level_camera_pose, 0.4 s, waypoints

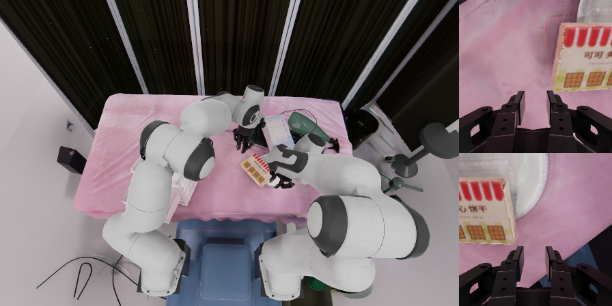R 231 1041 414, -28 95 -12, 60 8 -80, 25. L 83 1053 598, -12 94 -32, 65 -16 -74, 25. Camera 1159, 2 88 48, 100 -2 0
R558760354472595488560508420025 L521763400488594468565484426025

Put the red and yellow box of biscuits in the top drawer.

R557773355471595489561509421025 L521775398487594469565485426025
